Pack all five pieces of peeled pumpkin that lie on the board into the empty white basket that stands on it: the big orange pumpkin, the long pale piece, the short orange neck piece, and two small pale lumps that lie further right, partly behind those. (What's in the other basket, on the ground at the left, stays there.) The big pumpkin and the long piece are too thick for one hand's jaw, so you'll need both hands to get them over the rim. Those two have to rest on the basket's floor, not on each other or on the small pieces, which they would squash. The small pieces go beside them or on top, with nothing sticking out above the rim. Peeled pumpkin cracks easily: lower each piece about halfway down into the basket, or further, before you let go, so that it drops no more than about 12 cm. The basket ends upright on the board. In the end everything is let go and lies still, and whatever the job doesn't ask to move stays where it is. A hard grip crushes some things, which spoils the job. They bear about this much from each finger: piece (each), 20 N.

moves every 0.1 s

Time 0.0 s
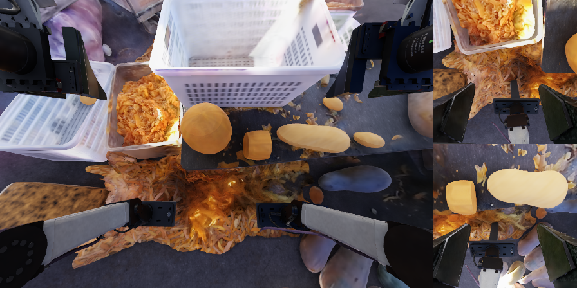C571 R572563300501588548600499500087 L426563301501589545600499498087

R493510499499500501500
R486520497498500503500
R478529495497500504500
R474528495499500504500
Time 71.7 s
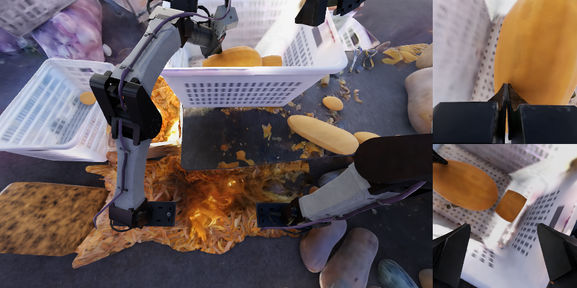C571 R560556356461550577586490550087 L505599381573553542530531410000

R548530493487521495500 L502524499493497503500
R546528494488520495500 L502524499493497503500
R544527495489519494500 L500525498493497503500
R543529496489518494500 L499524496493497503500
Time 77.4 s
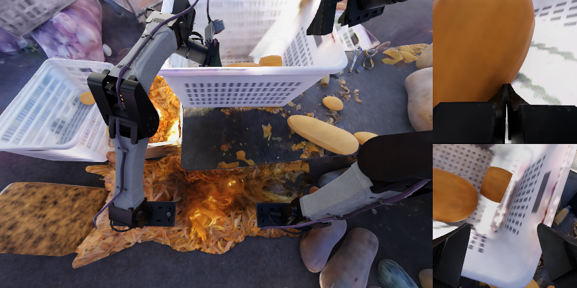C571 R571562354477560577593491535087 L508603350588548500540428443000

L474451518523494499500
L471440518530493499500
L471427521538492499500
L479424522537495497500
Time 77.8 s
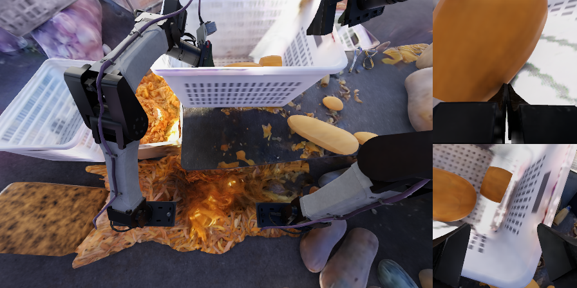C571 R571562354477560577593491535087 L501602350585553508547433443000

L487427522534498495500
L485429521536497496500
L479430518538495498500
L480431516536496498514
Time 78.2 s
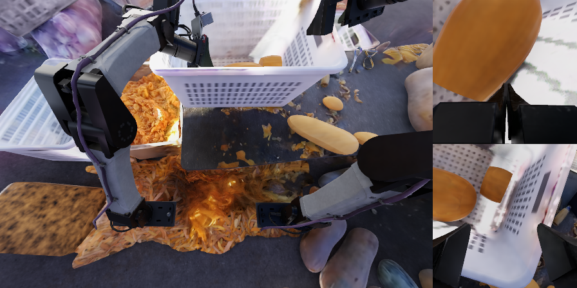C571 R571562354477560577593491535087 L499598350583553517550441437001

L484427520534497497508
L480421519538497497506
L481433515532497497500
L473424512536496497500
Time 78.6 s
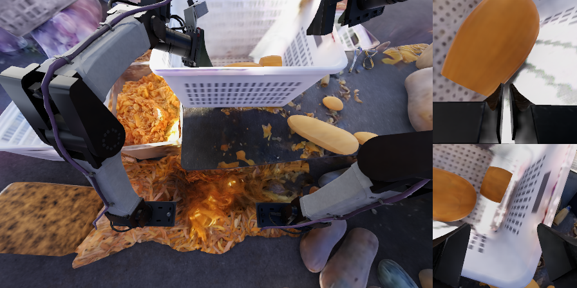C571 R571562354477560577593491535087 L496592352582551526552450431007

L478425515535497497528
L483430513531498497528
L477423508535497498518
L479431506532497498500
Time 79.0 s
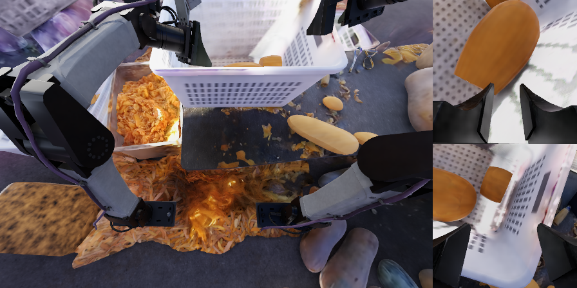C571 R571562354477560577593491535087 L492587352581548533554457428035

L468419501537496498500
L474420506536497498533
L480428507532498498533
L476426504534497498520
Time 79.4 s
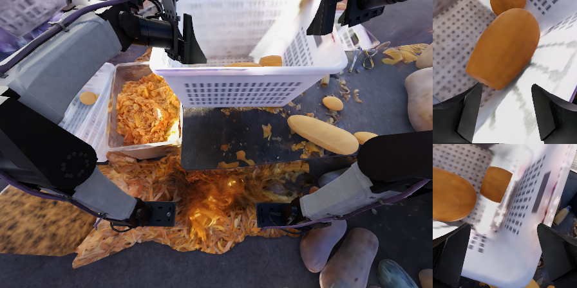C571 R571562354477560577593491535087 L486580351580544541557466425067

L468425497536496499500
L470427497533496499519
L478425502532498499519
L482427502532499499512
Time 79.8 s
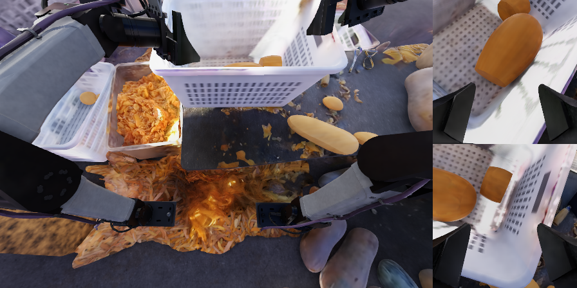C571 R571562354477560577593491535087 L480575349579540548559473424086

L479432498531499500500
L480435497529498500500
L484435498528499500500
L490438500527500500500
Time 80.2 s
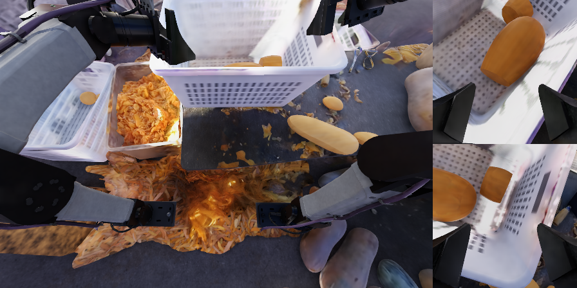C571 R571562354477560577593491535087 L477572348578537551561477424086

L491444500524501500500
L491446500523501500500
L492446500523501499500
L493448500522501499500
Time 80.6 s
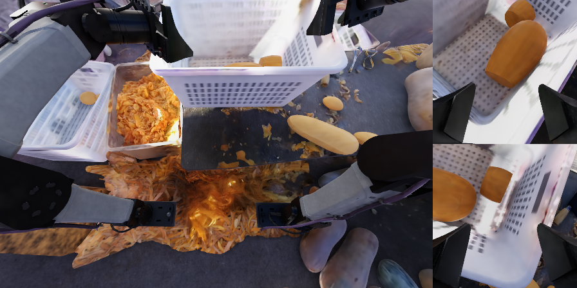C571 R571563354477560577593491535087 L476568348577534554562483423086

L497455499518501499500
L500469499513501499500
L501484501507501499500
L501495502
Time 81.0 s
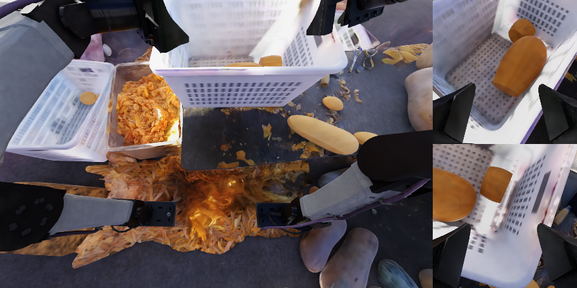C571 R571563354477560577593491535087 L475558348578525557560494421086

hold
L500502501
L500503501
L500503501
L500503501
L500503500
L500503501
L500503501
L500503500
L500503501
L500503501
L500503501
L500503500
L500502500
R502498494500499499500 L507504494501502501500
R505496488499498498500 L514505487503504502500
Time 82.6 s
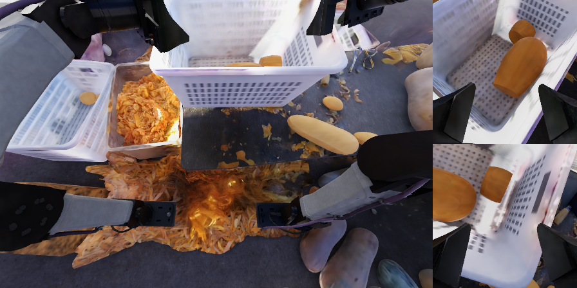C571 R572563354478560577593490535087 L475559348578526557560493420086

R507493480499496497500 L524507478507507504500
R509490473498495496500 L533500470512509505500
R507489470498494497500 L531488471516509505500
R503486468498493497500 L530483473519509505500
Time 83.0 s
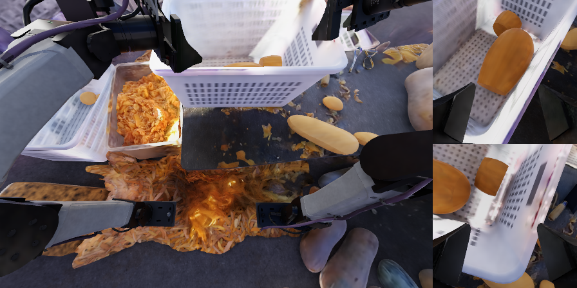C571 R576564352478563575592488537087 L485565339582527550552496415086

R500482467500493498500 L529486475520508505500
R499480466500493498500 L532494473519509506500
R497481470501494498500 L524493480516507505500
R497484471500494498500 L524492481516506505500
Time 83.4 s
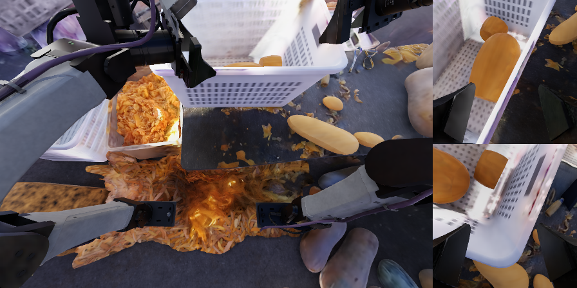C571 R578562347477564574590486540087 L494566331586526544543508410086

R498488471499494498500 L525493480517507504500
R500490469498494498500 L532497474518508505500
R499491472499495499500 L525493480516507504500
R498490471499495499500 L524493483517506504500
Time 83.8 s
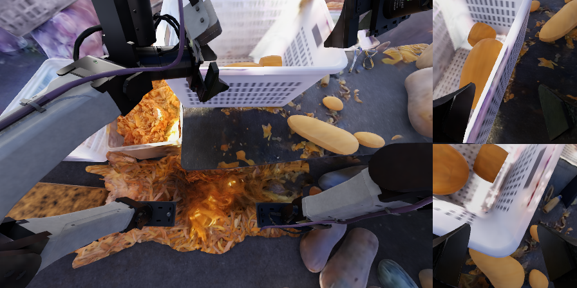C571 R580562344477565572589484543087 L503569324589527537534517407086

R497491470499494499500 L525495483518507504500
R498490469499494498500 L531500479519508504500
R497491472499494499500 L525497482516507503500
R497492472499494499500 L524497486517506503500
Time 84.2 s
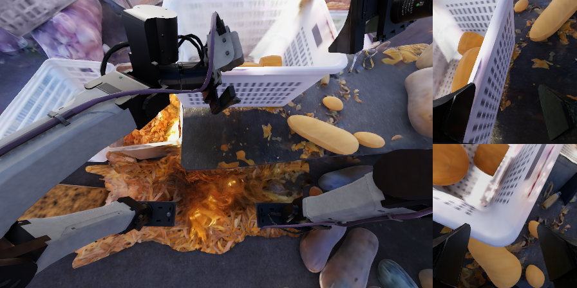C571 R582562339476566571587482546087 L513573317591527531523528407086

R497495472499494499500 L526498488518507503500
R498497470499494498500 L532504486518508503500
R496494473500494499500 L527504488515507503500
R496494474500494498500 L527511494514506503500
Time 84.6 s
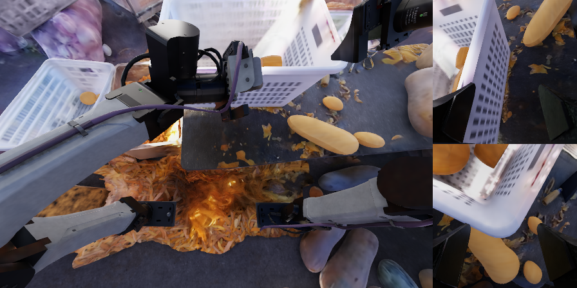C571 R584563335476568569585481549087 L522574312593526525513540409086

R497496474500494498500 L529518497514506504500
R498500473499494498500 L535525495514508505500
R496497476500495499500 L527520496512507504500
R496496477501495499500 L526519499513507503500
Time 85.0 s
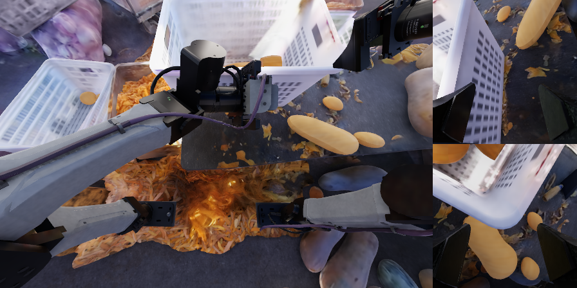C571 R585566332476570567583480551087 L531582309594529519503547412086

R496497477501494499500 L528519501514507503500
R498498476501494498500 L535524499515509504500
R497495481502495498500 L529519498512507503500
R497496481502494498500 L529513502514507502500
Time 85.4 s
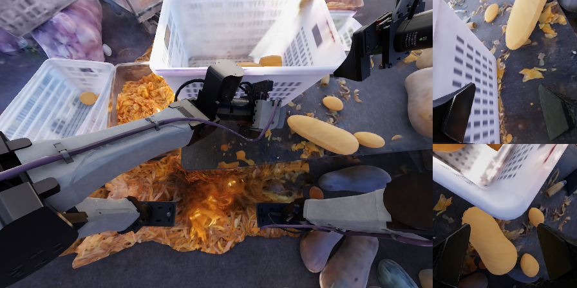C571 R587569328475572565581479554087 L539593307593534513492552415086

R497497482502494498500 L531508506515507500500
R499499481502494498500 L538513507516509501500
R497496484503495498500 L531508506514507500500
R497496484503495498500 L531508505514507500500
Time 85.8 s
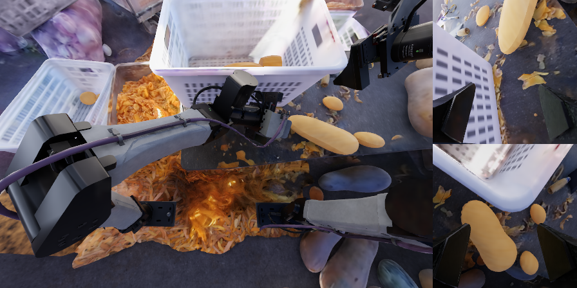C571 R588572325475573563579478557087 L547601307592537508483558420086

R497496485504494497500 L533508506515508499500
R499499484504494497500 L539512507516510500500
R498496486504495498500 L532510505513508500500
R498496487504495498500 L530512505513508501500
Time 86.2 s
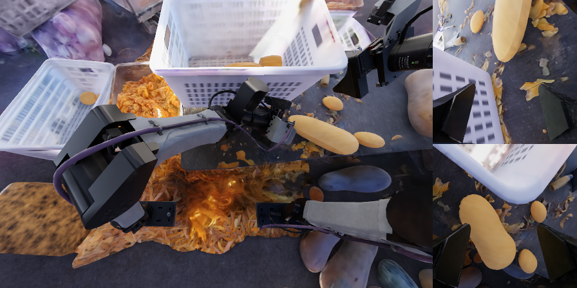C571 R590576322475574562577476559087 L555609309592539504476564427086

R498497487504495498500 L533513505513509500500
R498500485503494498500 L538518506514510501500
R497497487503495498500 L530517503511508501500
R496495488504495498500 L526516501510508502500
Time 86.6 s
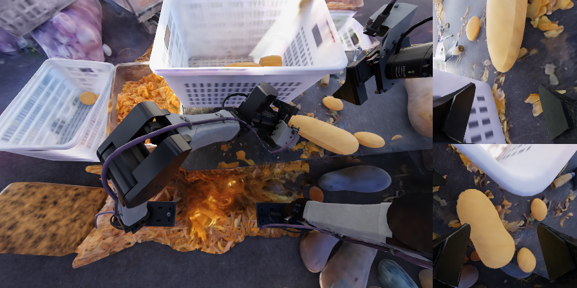C571 R592579320475575561575475561087 L563616310591541500469569435086

R496495489504495498500 L524512501509508501500
R496495488504496498500 L525511502509507501500
R496494489504496499500 L522515499507507502500
R495493490503496499500 L518516496505506503500
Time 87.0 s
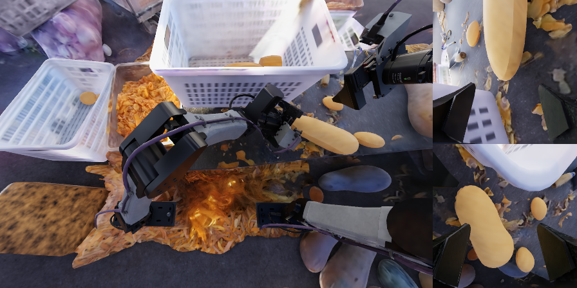C571 R592581318475575561573473563087 L569619312591542499465573441086

R495492491503497500500 L515513496504506503500
R495492491503497500500 L513510497503505502500
R494493490503497500500 L513509497503505502500
R494493490503497500500 L513510496503505502500
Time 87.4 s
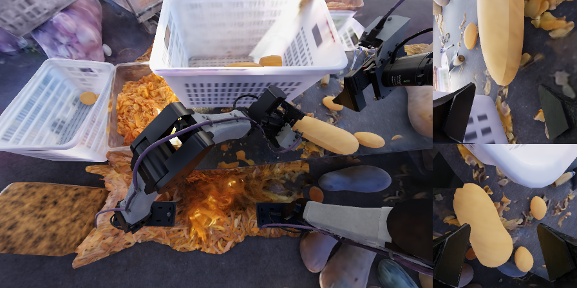C571 R593582318476576561572473563087 L571622313590543498463574444086

R494492491503497500500 L512510495503505502500
R494492491503497500500 L512511494502505502500
R494491491503497501500 L511509494502504502500
R493491491503498501500 L509506494502504501500
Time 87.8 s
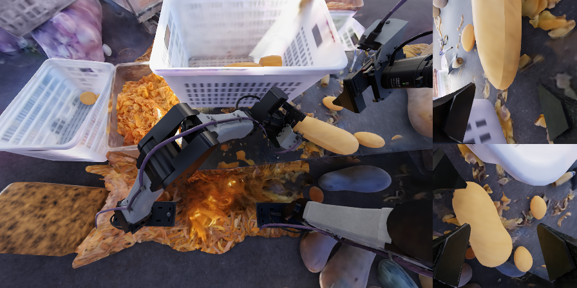C571 R594583317476576561572472564087 L573624313590544497461575446086

R493490492503498501500 L507505493501504501500
R492490492503498501500 L507503494501503501500
R492489492503498501500 L507503494501503501500
R492490492503498501500 L507503494501503501500
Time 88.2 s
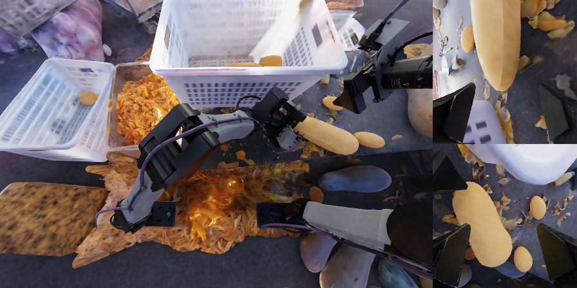C571 R593582317475575562571471564087 L574624313589545496460575447086

R493491493502498501500 L505503495
R495496495 L503504496
R497501497 L501503498
R498503497
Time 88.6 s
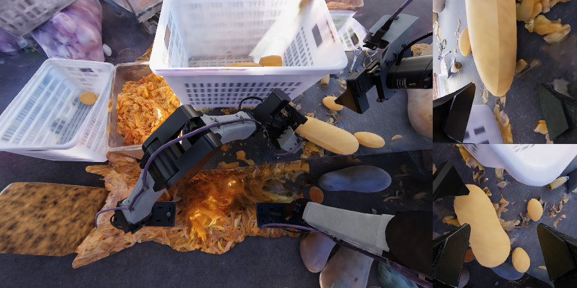C571 R592579316474573563570469564087 L575625312589546495459575448086

R498503497
R499502498 L501498500
hold
hold
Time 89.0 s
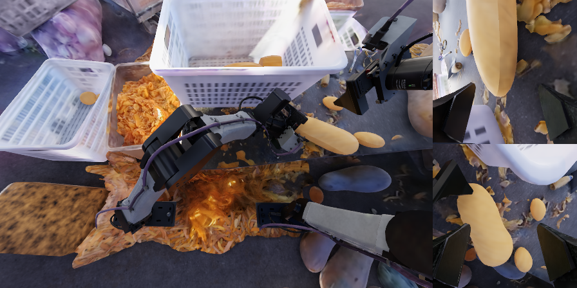C571 R591580315474574562570471565087 L575625312589545495459575448086

hold
hold
R501500502
R501500502
R501500502
R501500502
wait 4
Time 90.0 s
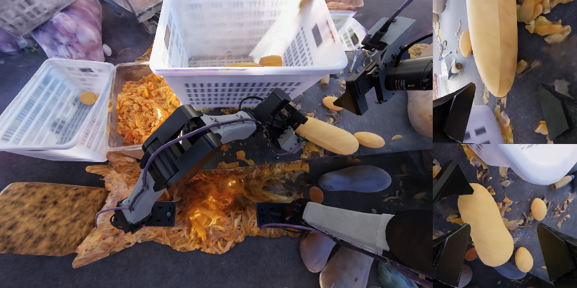C571 R591580315473574562571471565087 L575625312589545495459575448086

hold
R501498501
R501498501
hold
hold
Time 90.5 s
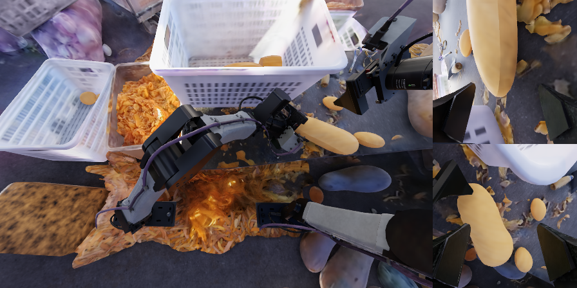C571 R592580315474574562571471565087 L575625312589545495459575448086

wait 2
L507498502
L514495505500499499500
L521494506
L524497504500498499500
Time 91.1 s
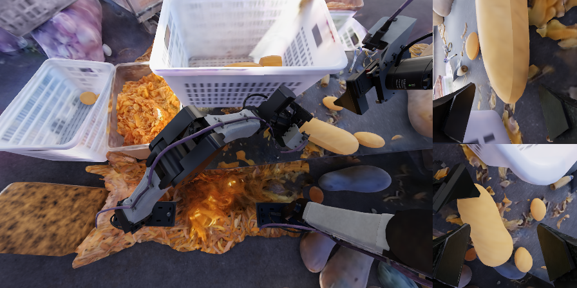C571 R592580315474574562571471565087 L580623313590543495460577450086

L522502502
L519507502498497501500
L515511503498496502500
L513512505498496503500
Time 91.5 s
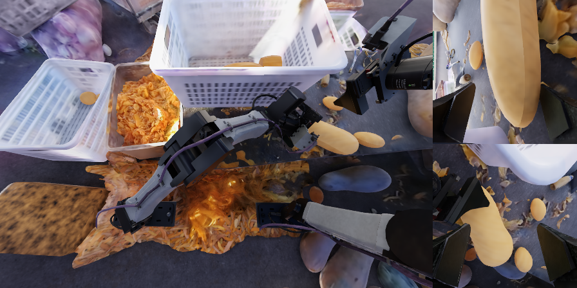C571 R592580315474574562571471565087 L587624313591542493461577450086

L512513505498496503500
L512513504499496502500
L507510503499496502500
L503507503499496502500
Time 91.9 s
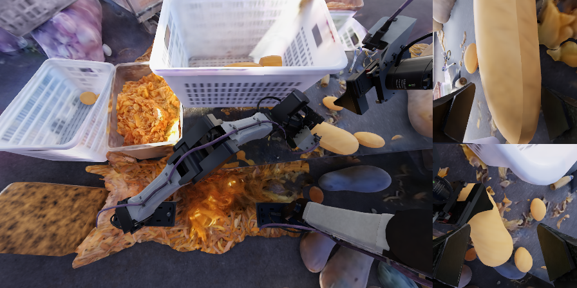C571 R592580315474574562571471565087 L591627313590543493460576449086

L500503504499496502494
L499501505500496501494
L499501505500496501488
L498502504500496501488
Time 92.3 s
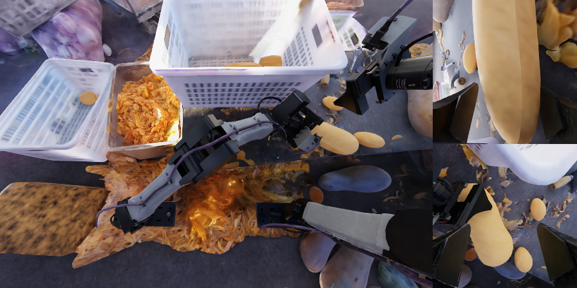C571 R592580315474574562571471565087 L591628313590543493459576449075

L499502504500497501488
L499500504501497500488
L496500503501495500488
L492501501501492500494
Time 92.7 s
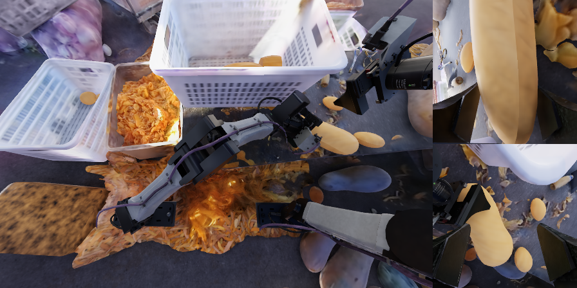C571 R592580315474574562571471565087 L591628312590544494460575448071

L484502498501486501494
L477503496500481503494
L469504494499478505504
L463504494498476506500
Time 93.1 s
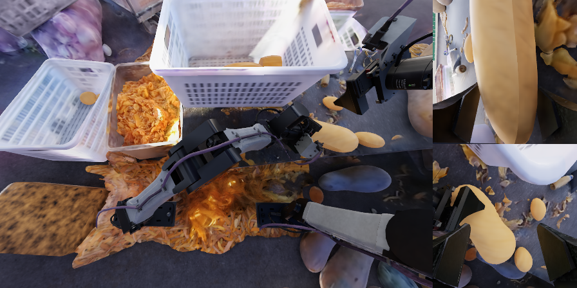C571 R592580315474574562571471565087 L588628309590542510470578445071

L456505490497475508500
L450505490497473509500
L445505489498473508500
L442508487497473508504
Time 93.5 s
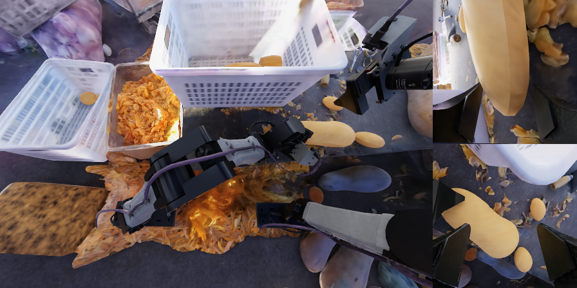C571 R592580315474574562571471565087 L575629306582548531479576438065

L458504488498480504500
R499501499 L464496485499484501504
R500500500 L500500500500500500504
L500500500500500500500
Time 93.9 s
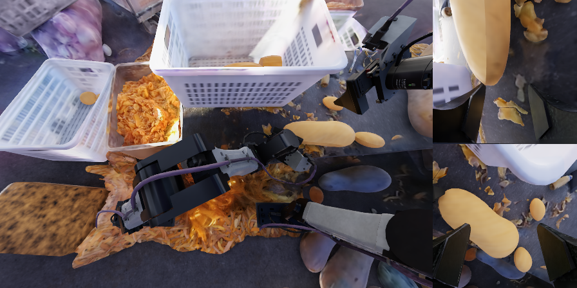C571 R592580316474574562570471565087 L568631302577550540485575436057

L504499502500501500504
L499502497
L498502499500501501504
L498503499499502501504
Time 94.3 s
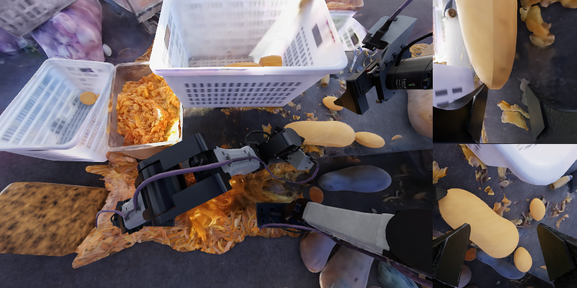C571 R592580316474574562570471565087 L569630303577549541486576436051

L498503499
L498504498499502502504
L498504496
L498505496499502502504
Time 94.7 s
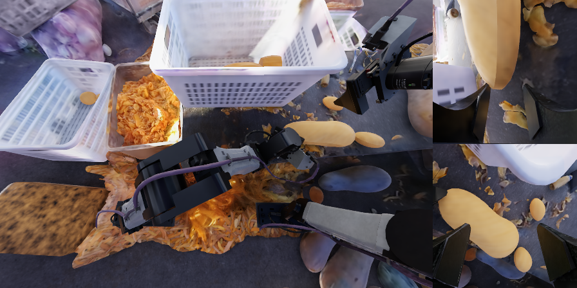C571 R592580316474574562570471565087 L569629304577548542487577437044

L497506496498502502504
L497506496498502502500
L497506495498502502504
L497507495498502502500
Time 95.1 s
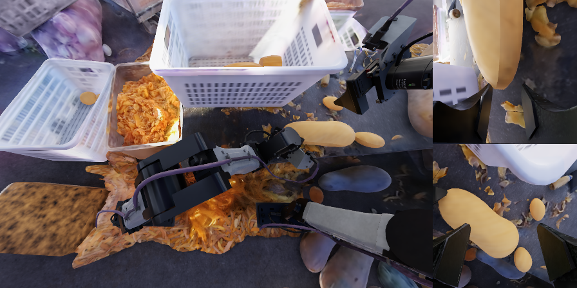C571 R592580316474574562570471565087 L569629304578547542487577438038

L497507495498502502504
L497508494497501503504
L497508494497501503500
L497508494497502503504
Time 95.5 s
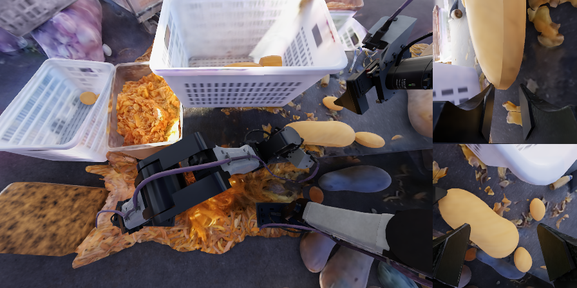C571 R592580316474574562570471565087 L569628305578546542488578438032

L497508494497502503500
L497508493497502503504
L497509493497501503504
L497509492497501503500
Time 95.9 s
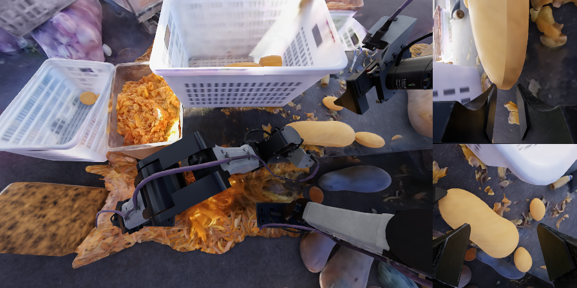C571 R592580316474574562570471565087 L569628305578545543488578439026

L497510492496501503504
L497510492496502503500
L497511491496502504504
L497511491496502504500
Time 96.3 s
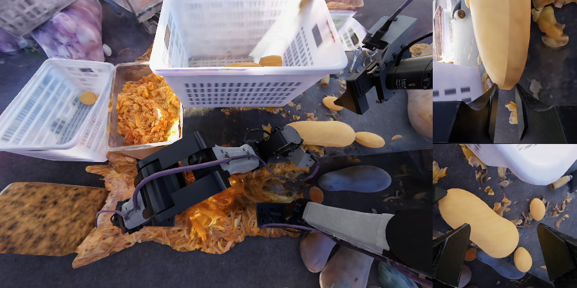C571 R592580316474574562570471565087 L570627305578545543489578439023

L497511491496502504500
R507504498498502502494 L497511491496502504540
R515509496497505504494 L497511491496502504540
R526515493494509507488 L497508493497501503540
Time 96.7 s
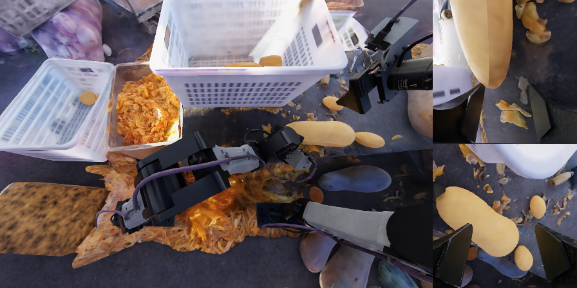C571 R595582315475575562573472563080 L569631303577550539483575436063

R532520491492511509488 L500499499500499499527
R523516492494508508488 L500500499500499499521
R522516491494508510488 L498504498500499500508
R522516490493509511488 L497507498
